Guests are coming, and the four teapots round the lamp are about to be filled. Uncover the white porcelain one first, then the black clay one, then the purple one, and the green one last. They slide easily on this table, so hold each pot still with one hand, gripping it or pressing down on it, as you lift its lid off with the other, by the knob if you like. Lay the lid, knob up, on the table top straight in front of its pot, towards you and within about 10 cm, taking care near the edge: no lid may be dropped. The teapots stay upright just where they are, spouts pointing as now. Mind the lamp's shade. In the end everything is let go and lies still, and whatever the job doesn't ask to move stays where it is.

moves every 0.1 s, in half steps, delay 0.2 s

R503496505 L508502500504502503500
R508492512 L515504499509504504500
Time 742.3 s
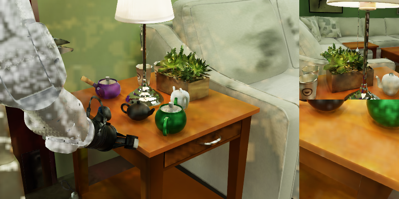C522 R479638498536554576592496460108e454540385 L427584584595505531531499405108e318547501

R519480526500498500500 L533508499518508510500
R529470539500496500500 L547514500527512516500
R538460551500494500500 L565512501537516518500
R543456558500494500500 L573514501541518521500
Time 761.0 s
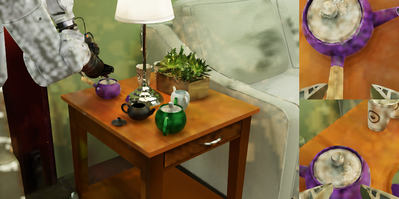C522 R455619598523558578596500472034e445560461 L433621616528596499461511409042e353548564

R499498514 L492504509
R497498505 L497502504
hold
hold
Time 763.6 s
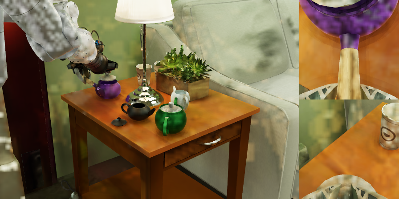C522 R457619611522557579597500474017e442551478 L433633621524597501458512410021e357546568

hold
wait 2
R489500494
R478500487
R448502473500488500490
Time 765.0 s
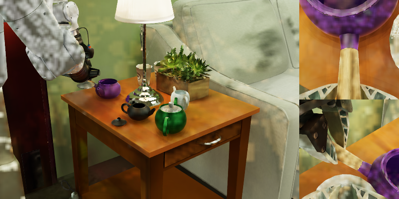C522 R436626600503557582600500497017e445558465 L433633621524597501458511410021e357546568

R500548500
R500530500
R500520500
R500508502
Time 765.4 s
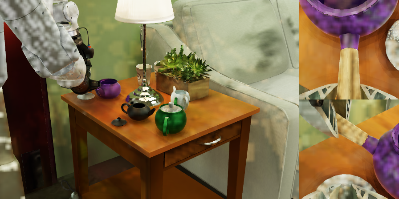C522 R436637599502557582600500498017e442557469 L433633621524597501458511410021e357546568

hold
hold
hold
R500498502500500500522 L500500500500500500523
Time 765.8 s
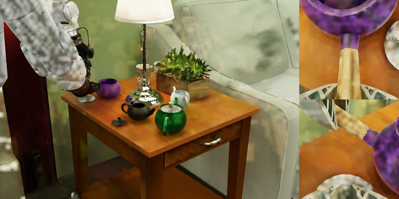C522 R436639599502557582600500498017e441557470 L433633621524597501458511410021e357546568

R498496500500500500522 L500498500500500500523
R499486494500500500517 L498486500500500500518
R501480486 L494476499
R505466464 L495458493498500498500
R511454449502502500500 L500446482
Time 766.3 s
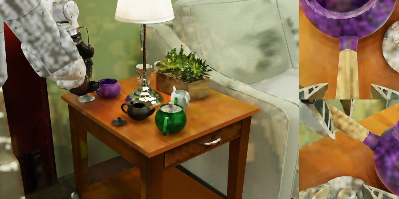C522 R436637599502557582600499498037e442558467 L433631620525597501459511410042e356545568

R530458424508502500500 L523448456496498491500
R542468407510504500500 L545456430493498484500e468496495
R560484386510506500500 L562468409490498481500e476506487
R563484384513506499500 L567476404490498481500
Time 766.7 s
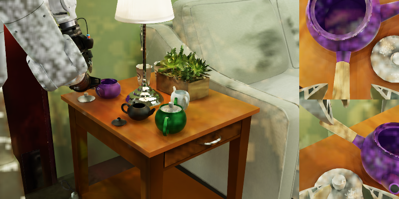C522 R442629584504554584600499496038e451561448 L438620611532595497462510408042e352545567

R570492380513506499500 L577480393488498479500
R572494380513506499500 L579478396490496480500
R578496381511506498500 L583480397490496481500
R579498384511506498500 L587482397490498481500
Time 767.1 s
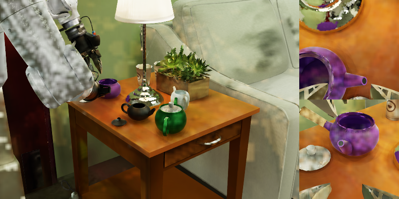C522 R455626561507545589600499492038e457559424 L453615591545589491466508406042e351550561

R584502389511506498496 L589488398490498481500
R586508389511506498500 L589492396489498483500
R594512391511506498500 L590494398491498484496
R598518392511506498500 L596494403491498484500
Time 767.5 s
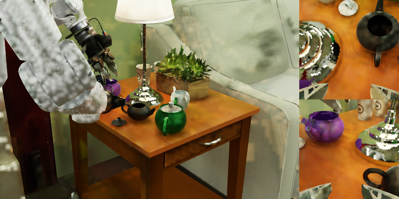C522 R471625540511536593599499489034e461552407 L471612571556582486469505405042e357558552

R601520396509508496500 L597496406491498486500
R601522398509508496500 L598500410492498488500
R602522403509506498500 L598502410492498488500
R606526403509508498500 L598502412492498488500
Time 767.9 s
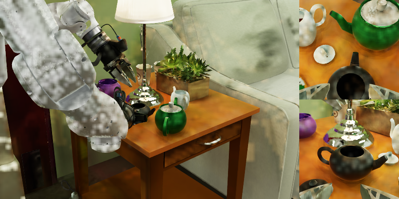C522 R487627522514528595599499486034e462547400 L488612554564575483472503404039e366563542

R592520419507508497500 L582504427494500491500
R575520436505506497500 L567504440496500491500
R551510462505502497500 L545504462e534500466
R536508475502502498500 L528502473
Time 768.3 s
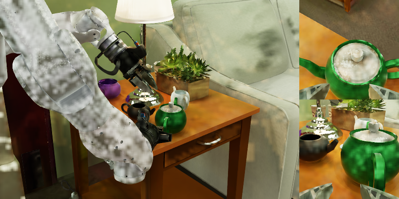C522 R506631504518520596598500482034e462548401 L508612538571568481474500404039e378565531

R519502490 L514498491
R509502496 L506498501
hold
hold
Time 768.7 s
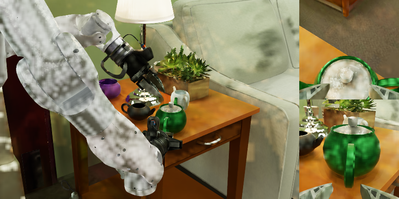C522 R511632500519519596598499481034e462549404 L511612534571568480473500404039e382565528

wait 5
R502502509 L506508499
R505504515 L512516500
R508508530 L526528495
R510512541 L534536493
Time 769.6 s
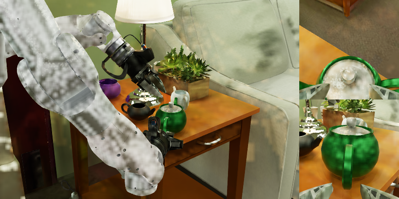C522 R511632501519519596598499481034e462550405 L512613534571568481473500404039e383565528

R508510542 L533534490
R505510536 L526530491
R502508521 L518518493
R501506513e490512510 L511512496
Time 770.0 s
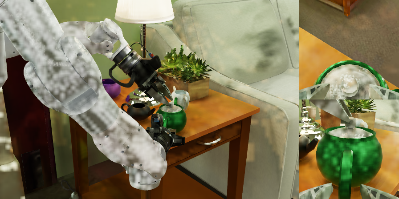C522 R513633509519519596598499481034e462553411 L518620533571568481473501404039e389563527

R499506504500500500466e489510504 L506504499498500500461
R504502501500502500466 L502500498498500500461
R500502498500500500481 L502498500498500500476
R498502498500500502489 L500498500500500500483
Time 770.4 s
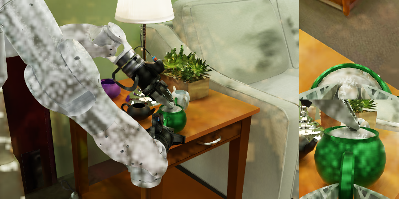C522 R514634511519518596598499481012e462554414 L520622532571568480473500404017e391562527

R498504498498500502489 L500498500500498500484
R498502500498500500489 L500498498500498500484
R498504498 L498492498
R498504498 L498482498
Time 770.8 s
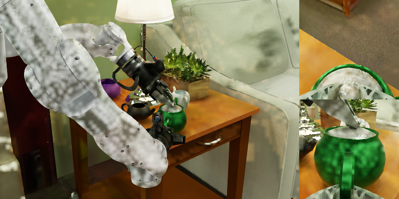C522 R514634511519519596598499481012e462554414 L520622533571568481474501404017e391562527

R498504498 L498470498
R498504498 L498462498
R498504498 L500474498
R498504498 L500490498
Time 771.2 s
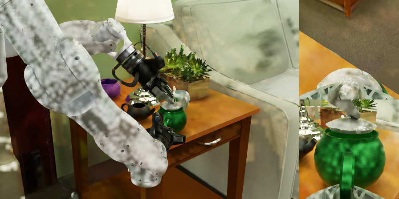C522 R514634511519519596598499481012e462554413 L520618533571568481474500403017e391563527

R498504498
R498502498
hold
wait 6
L489502492
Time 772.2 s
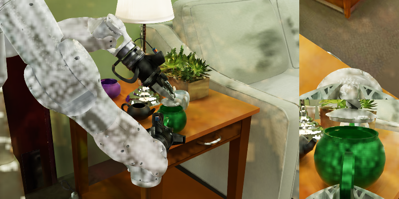C522 R514634511519519596598499481012e462554413 L520615533571568481474500403017e390563527

L479502485
L455502468
L436502456
L431506449
L432512451
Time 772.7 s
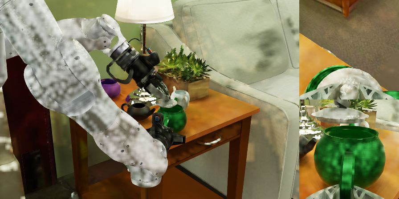C522 R514634511519519596598499481012e462554413 L514615529571568481474501403017e385565524

L445526462
L455540468
L473558482
L488572491
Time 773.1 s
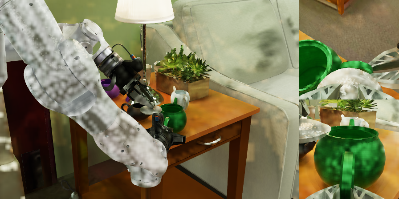C522 R514634511519519596598499481012e462554413 L501619520571568481474501403017e372568518

L496574499
L499568504
L503552505
L503542505
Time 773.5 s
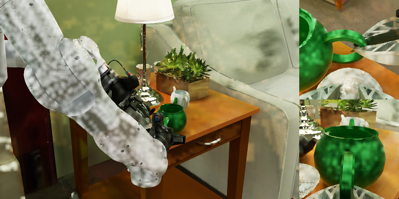C522 R514634511519519596598499481012e462554413 L500631518571568481473501404017e371568516

L504526503
L503516505
L505506505
L504500503
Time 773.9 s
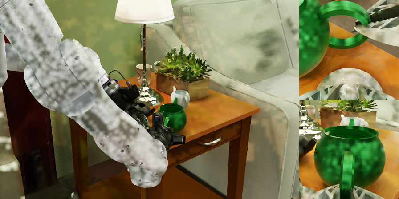C522 R514634511519519596598499481012e462554413 L500639518571568481473500404017e373568516

L504498503
L504498503
L504498503
L504498503
L504498503
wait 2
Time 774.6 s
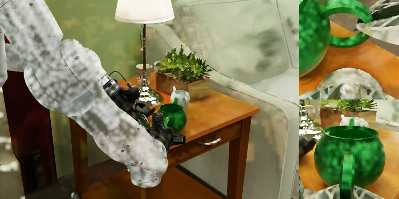C522 R514634511519519596598499481012e462554413 L500640519571568481474500404017e373568516

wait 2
R498502500500500500521 L500498500498500500522
R498500498500500500521 L498498500498500500522
R500494490502502500516 L494490501500502500517
R505484485 L489482502
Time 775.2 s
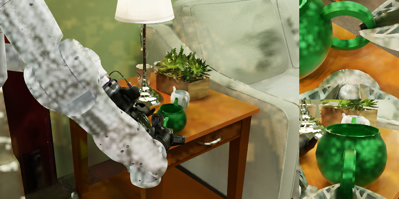C522 R512636510518520596598499482030e461554412 L500639519571568481474500403036e372568516

R503480466 L479466504
R502474451 L469454504
R504472460 L475456501
R506468479 L484468499
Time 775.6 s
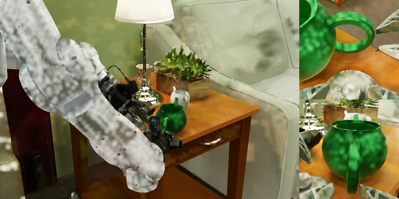C522 R511635505518520596598500481032e461553408 L498634520571568480474500404037e370568517

R507460485e491484463 L486462499
R506456479e489480457 L484454501
R508460481 L486460499
R509466488 L488472498
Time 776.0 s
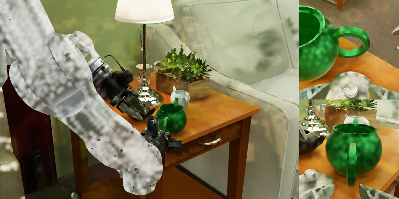C522 R510631498518521596598500481032e460549401 L495625521571568480474500404037e366568517

R509478498 L491490496
R512484502 L495498495
R511486506 L495504495
R511486506 L495504495
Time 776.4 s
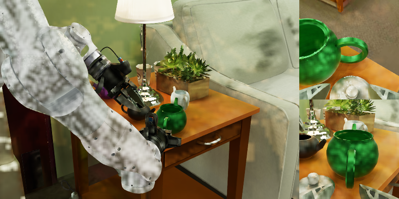C522 R509628496518520596598500481032e459546396 L494620521572567481474500404038e364568518

R511486504 L495504495
R511486504 L495504495
R511486504 L495504495
R513486507 L497502495
R513488505 L496502497
R513486505
R513486507
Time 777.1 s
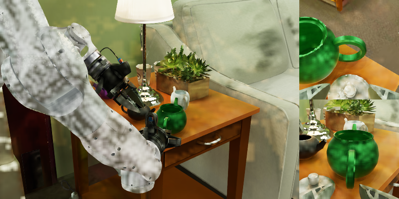C522 R509628496518521596598500481032e459546396 L493620521571567480473500404038e364568518

R511486506
R511486506
R511486506
R511486506
R511486506
R509488506
R505492505
R504496503
hold
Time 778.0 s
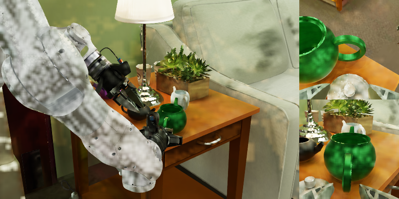C522 R510626496519519596598499480032e459546396 L493620521571568480473500404037e363568518

hold
hold
hold
hold
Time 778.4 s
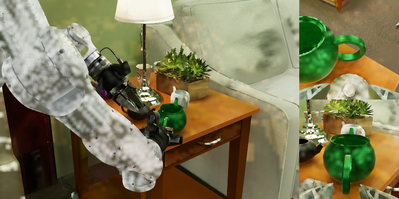C522 R511626496519519596598499480032e459546396 L493620521571568480473500404038e363568518

done
